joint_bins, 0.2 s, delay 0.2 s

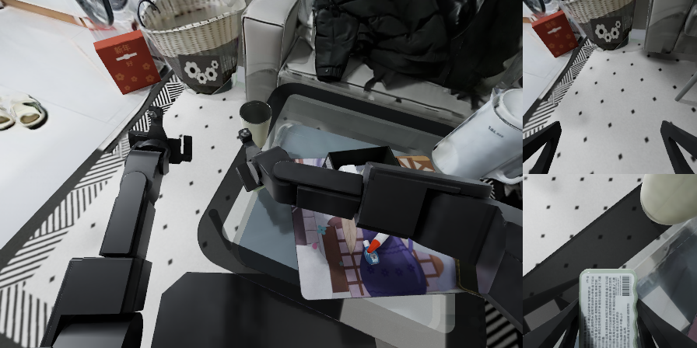R joints -41 11 84 -83 -50 -43 53, 528 38 28, 36 20 -91, 50 -87 1, 52. L joints 6 -8 1 86 0 0 -36, 611 279 72, 83 11 -54, 3 -99 -15, 99. Torso joints 200. Base. Camera 216 23 581, 50 0 -87, 2 -100 2

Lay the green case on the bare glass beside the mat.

129 127 128 132 127 131 125 97 128 128 128 128 128 128 128 253 128 128 128 128
